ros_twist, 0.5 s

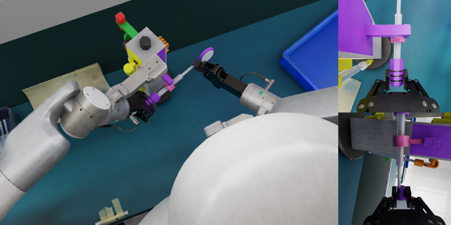R 396 -121 150, 83 51 -21, 15 17 97, 15. L 358 32 140, 17 -50 -85, -94 -34 2, 22. Camera 86 84 1034, 25 -10 -96, -37 -93 0

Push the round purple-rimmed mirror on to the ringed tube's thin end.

right_twist: {linear: {x: 0.000, y: 0.007, z: -0.005}, angular: {x: 0.04, y: -0.17, z: 0.01}}
right_gripper: {position: 0.000}
left_twist: {linear: {x: -0.001, y: 0.000, z: 0.000}, angular: {x: 0.00, y: 0.00, z: 0.00}}
left_gripper: {position: 0.000}
